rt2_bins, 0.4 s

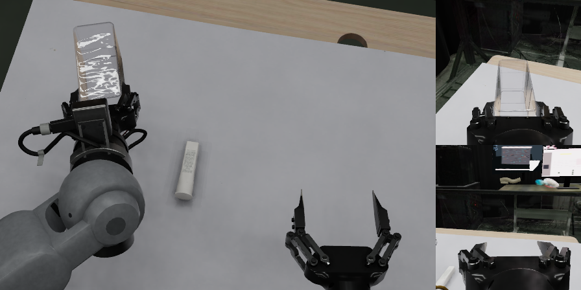R 435 -115 191, 95 17 -26, 18 -98 0, 86. L 575 237 90, 77 28 -57, 35 -94 0, 61. Camera 111 -27 1032, 39 8 -92, 19 -98 0

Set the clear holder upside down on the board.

0 128 128 128 128 128 128 0 128 128 120 128 128 128 113
